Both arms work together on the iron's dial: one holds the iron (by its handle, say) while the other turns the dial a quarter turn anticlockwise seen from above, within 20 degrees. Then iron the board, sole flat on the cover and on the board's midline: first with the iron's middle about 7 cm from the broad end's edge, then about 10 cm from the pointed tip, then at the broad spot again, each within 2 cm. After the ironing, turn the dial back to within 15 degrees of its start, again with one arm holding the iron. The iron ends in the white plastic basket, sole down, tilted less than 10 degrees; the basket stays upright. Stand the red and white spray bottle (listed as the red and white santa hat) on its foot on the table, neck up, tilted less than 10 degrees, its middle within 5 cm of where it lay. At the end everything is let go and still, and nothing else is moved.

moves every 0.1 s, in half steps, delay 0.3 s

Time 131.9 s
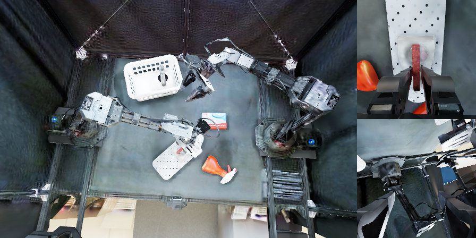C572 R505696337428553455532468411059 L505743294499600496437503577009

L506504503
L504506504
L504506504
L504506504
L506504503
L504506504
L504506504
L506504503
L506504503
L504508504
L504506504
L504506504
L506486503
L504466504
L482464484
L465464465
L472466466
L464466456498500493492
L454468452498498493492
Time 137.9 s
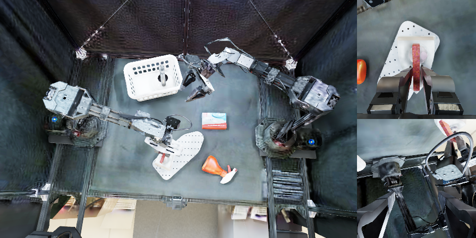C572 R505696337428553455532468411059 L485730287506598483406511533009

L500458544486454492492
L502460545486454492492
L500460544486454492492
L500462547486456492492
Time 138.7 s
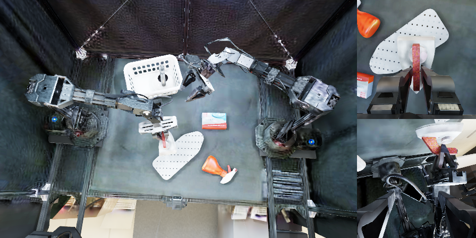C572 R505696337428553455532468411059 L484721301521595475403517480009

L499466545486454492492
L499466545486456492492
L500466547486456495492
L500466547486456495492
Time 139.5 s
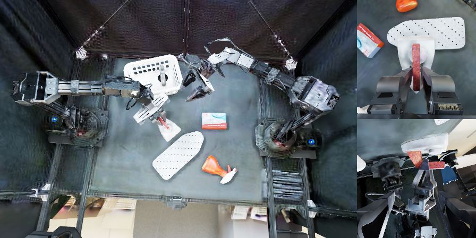C572 R505696337428553455532468411059 L484713317537590477428512431009

L499468548486456495492
R487510493500500497500 L499474540488464495492
R477518487 L500478530491474495492
R471522481 L501482517494482495492
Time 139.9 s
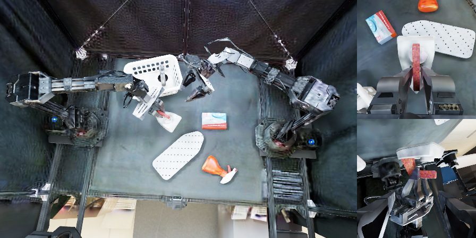C572 R505696337428553455532468411059 L484709324544588481449507414009

R471518479 L502484513496486496492
R475516483501498499500 L502486513496488496492
R480514487 L502486513497490497492
R483510489 L502486513497490497492
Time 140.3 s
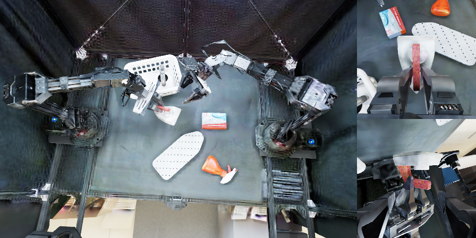C572 R502699336428554456531468411059 L483708328547587484460505408009

R482508487 L502486510496492496492
R482508487 L502484510496492496492
R484508488 L502486510496490496492
R488508489 L502488507497492497492
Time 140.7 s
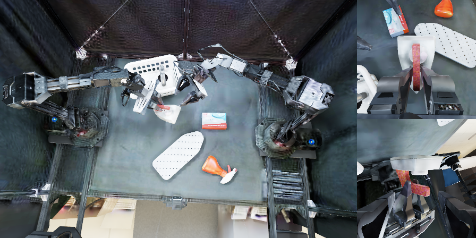C572 R499701334429554456531468411059 L483707329548586485463504407009

R493504493 L502486504498494496492
R494500495 L502490504
R496500496 L503488503
R494498495 L503490503
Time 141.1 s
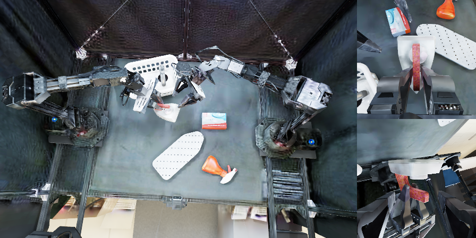C572 R498702333429554456531468411059 L483707330549586486466503406009

R496500496 L503492503
R497500494 L502492504
R498500496 L501494501
L501496501
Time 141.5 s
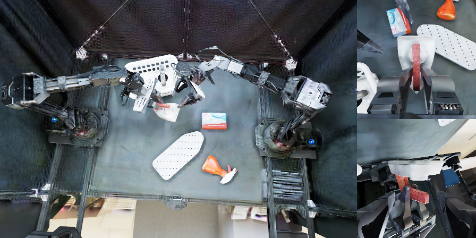C572 R497702333429554456531468411059 L483706330550586486467503406009

hold
hold
hold
R488510492
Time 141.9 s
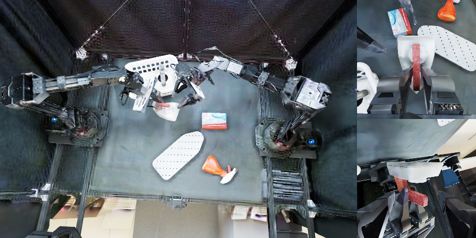C572 R497702333429554455532468411059 L483706330550585486468503405009

R478518485503500503500
R472526480
R475526480502500504500
R478524482
R487522488
R491520489
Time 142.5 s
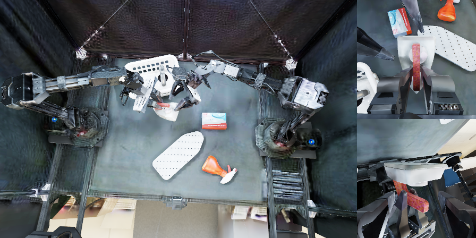C572 R493705330428553456532469410059 L483706330550585486468503405009

R494520492
R493518490
R493518490
R494516492
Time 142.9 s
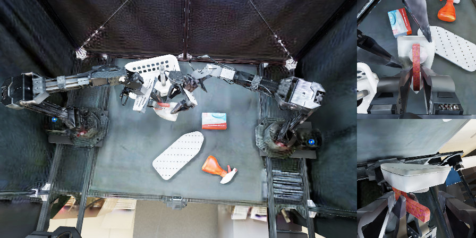C572 R490707328427553456532470410059 L483706330550585486468503405009

R498510496
R501506499
hold
R501504501
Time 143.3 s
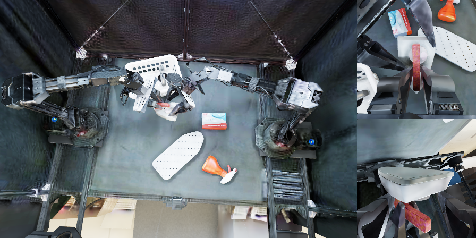C572 R488709327427553456532469410059 L483706330550585486468503405009

hold
R501504501
R503504500500500500463
R503504500500500500463
